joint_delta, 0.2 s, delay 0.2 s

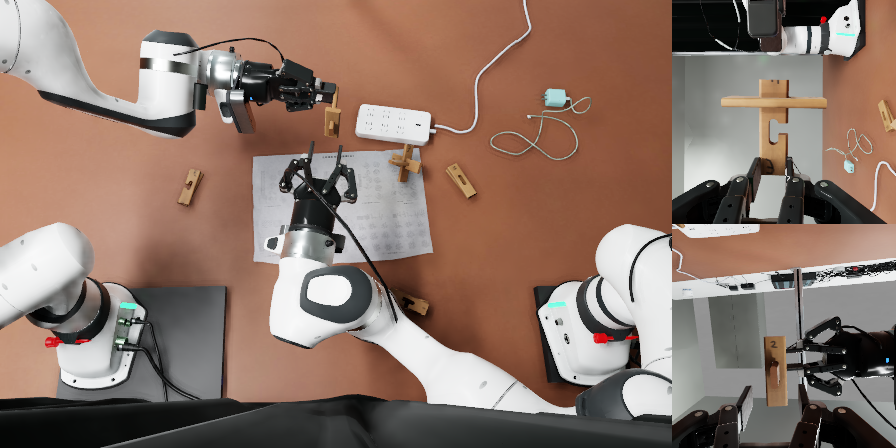R joints -27 -66 103 -113 -32 122 -64, 252 35 318, 99 -16 -2, 16 99 3, 48. L joints 32 26 -68 -132 -96 121 -121, 376 29 314, -17 -99 0, 0 0 -100, 27. Camera -165 29 1102, 33 -1 -94, -1 -100 1

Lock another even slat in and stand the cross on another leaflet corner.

R549556498509575466563501 L500500500500500500500473
